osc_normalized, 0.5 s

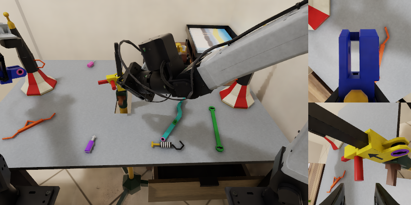R 282 62 145, 59 67 -46, 19 -67 -72, 32. L 290 415 161, 17 -13 -98, -57 -82 1, 26. Camera -166 -14 465, 75 -2 -66, -1 -100 3

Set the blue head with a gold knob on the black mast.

[0.000, 0.000, 0.000, 0.000, 0.000, 0.000, 0.32, 0.109, -0.338, 0.141, -0.049, -0.051, -0.188, 1.00]
